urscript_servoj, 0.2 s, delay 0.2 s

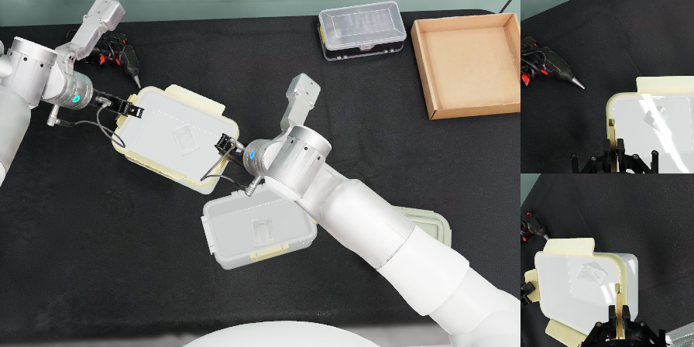R joints 49 12 -55 -77 124 9 -63, 538 52 95, 44 38 -81, -40 -73 -56, 8. L joints -87 26 108 -38 -82 48 -31, 631 231 98, 29 -33 -90, -46 -87 17, 8. Camera 107 14 1055, 38 -1 -93, -4 -100 0
servoj([0.8541, 0.2056, -0.9554, -1.3450, 2.1570, 0.1501, -1.1079]) # right
rq_move(227) # right
servoj([-1.5140, 0.4571, 1.8829, -0.6641, -1.4296, 0.8310, -0.5477]) # left
rq_move(228) # left

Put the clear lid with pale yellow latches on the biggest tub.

servoj([0.7861, 0.1123, -1.0157, -1.4524, 2.0501, -0.1079, -1.2044]) # right
rq_move(255) # right
servoj([-1.5546, 0.5553, 1.9683, -0.7393, -1.3215, 0.7486, -0.7180]) # left
rq_move(255) # left
